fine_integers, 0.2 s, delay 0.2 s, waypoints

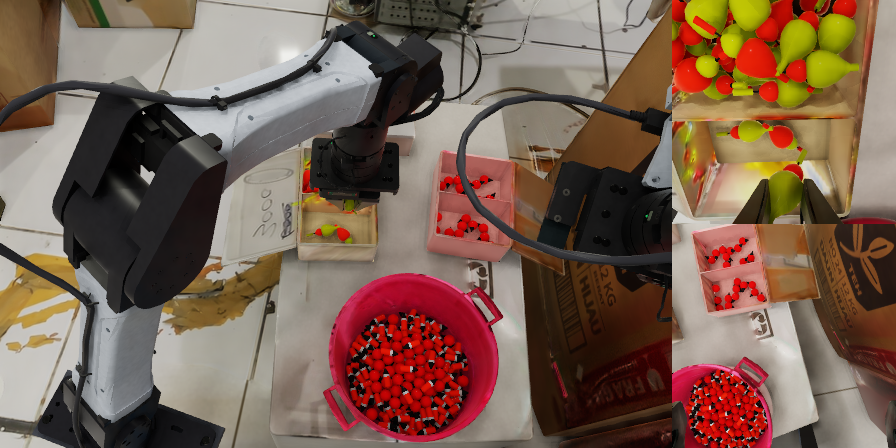R 271 -175 298, 42 0 -91, -2 -100 -1, 98. L 342 70 88, -2 1 -100, 28 -96 -2, 17. Camera 4 0 713, 43 11 -90, 32 -95 4
27143,-17482,29841,-30664,262,-6721,9820,34168,7016,8786,-30973,-4416,257,1652

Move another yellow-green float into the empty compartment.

27151,-17486,29851,-30664,266,-6731,9820,33381,6269,5886,-31262,-4681,-369,1206
